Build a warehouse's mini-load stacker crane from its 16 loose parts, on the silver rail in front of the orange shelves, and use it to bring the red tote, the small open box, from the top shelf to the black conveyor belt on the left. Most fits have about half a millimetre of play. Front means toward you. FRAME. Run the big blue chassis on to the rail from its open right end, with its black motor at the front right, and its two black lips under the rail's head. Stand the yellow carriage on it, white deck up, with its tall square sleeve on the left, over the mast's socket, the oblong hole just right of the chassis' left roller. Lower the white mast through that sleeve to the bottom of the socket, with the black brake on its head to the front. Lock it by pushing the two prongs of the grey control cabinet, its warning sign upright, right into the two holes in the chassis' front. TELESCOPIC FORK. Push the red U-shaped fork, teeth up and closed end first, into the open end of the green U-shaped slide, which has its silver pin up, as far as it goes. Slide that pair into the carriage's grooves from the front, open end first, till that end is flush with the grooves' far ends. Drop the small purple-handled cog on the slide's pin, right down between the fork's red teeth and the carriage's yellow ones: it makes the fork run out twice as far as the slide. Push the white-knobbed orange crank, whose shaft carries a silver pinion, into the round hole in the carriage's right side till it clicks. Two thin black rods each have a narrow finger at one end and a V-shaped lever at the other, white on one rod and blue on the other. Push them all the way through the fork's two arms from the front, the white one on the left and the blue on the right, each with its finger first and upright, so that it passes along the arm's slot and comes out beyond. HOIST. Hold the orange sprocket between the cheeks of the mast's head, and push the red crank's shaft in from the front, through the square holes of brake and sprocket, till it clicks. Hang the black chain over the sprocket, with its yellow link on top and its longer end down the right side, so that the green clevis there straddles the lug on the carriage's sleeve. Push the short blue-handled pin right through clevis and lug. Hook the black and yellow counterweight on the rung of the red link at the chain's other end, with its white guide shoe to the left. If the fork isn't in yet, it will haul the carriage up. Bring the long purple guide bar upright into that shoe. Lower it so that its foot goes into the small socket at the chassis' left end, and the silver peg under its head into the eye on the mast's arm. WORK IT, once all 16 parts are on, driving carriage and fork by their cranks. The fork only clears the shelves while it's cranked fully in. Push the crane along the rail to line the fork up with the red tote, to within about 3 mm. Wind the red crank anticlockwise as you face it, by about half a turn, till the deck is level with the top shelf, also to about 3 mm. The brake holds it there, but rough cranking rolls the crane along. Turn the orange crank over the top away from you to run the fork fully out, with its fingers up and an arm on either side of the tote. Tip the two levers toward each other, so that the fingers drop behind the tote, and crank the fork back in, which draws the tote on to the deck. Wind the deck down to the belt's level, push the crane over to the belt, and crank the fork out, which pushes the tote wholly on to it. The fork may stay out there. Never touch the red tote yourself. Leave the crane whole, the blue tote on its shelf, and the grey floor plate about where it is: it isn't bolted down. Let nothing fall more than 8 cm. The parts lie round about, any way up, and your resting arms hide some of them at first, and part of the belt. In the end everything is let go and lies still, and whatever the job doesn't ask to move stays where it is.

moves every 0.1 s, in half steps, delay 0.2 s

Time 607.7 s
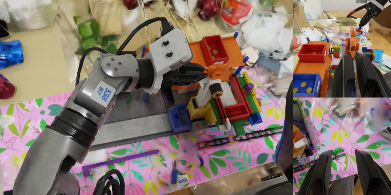C563 R609655326474585545592537484029e629599267 L540625326593527524524501403005e481613272

R540514500488516487500
R549514501487516483500
R543514499488516485500e493524508
R537516497488518487500e489530507
R539516497488518487500
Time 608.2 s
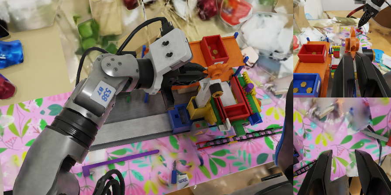C563 R616659326486591540592527471029e628603269 L540625326593527524524501403005e481613272

R546516497486518484500
R542516496488518487500
R536516494488516487500e488526510
R534514495490514488500e486532510
R534512495491512488500
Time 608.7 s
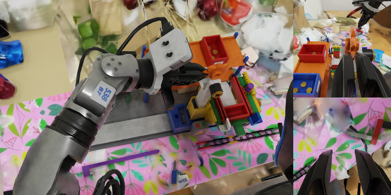C563 R621662326497595532589517459029e627607272 L540625326593527524524501403005e481613272

R541510493490512486500
R532510495491512488500
R527510495493512491500e485524512
R525510494493510491500e484528509
R525508494494508494500
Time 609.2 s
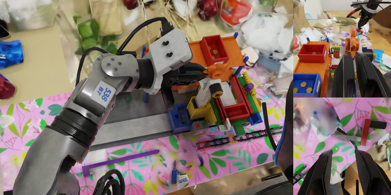C563 R625665325505596527587509451029e625611274 L540625326593527524524501403005e481613272

R528504493495508492500
R522506493494508494500
R518506496496506494500e487518508
R517508495496506494500e485520507
R520506492496506494500
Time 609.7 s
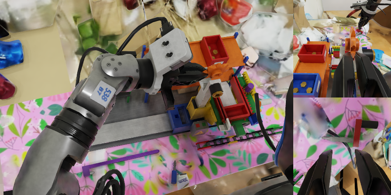C563 R628667325509597523585505448029e622615275 L540625326593527524524501403005e481613272

R522504493495506492500
R517506493496506494500
R517506495496506494500
R515508495496506494500e489512507
R515508495496506494500e488512509
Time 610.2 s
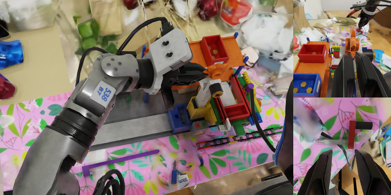C563 R630668324512597521583501445029e620617276 L540625326593527524524501403005e481613272

R517506493496506494500
R517502493496504494500
R510502495
R507502498
R505502498
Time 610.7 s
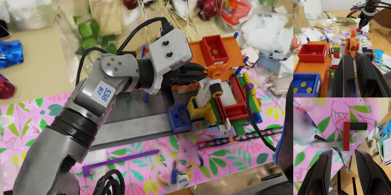C563 R632669324515597519582498443029e619618277 L540625326593527524524501403005e481613272

R505500498
R504500499
R504500499
R504500499
R505500498
R504500499
hold
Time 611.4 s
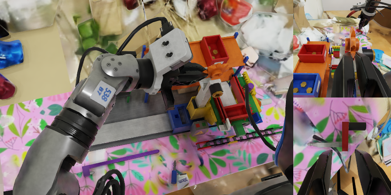C563 R632669323516597518582498442029e619618277 L540625326593527524524501403005e481613272

hold
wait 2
R504502499498500499495 L500500500499498502495
R504506501500500500495 L498502499
R504510501
R504508501
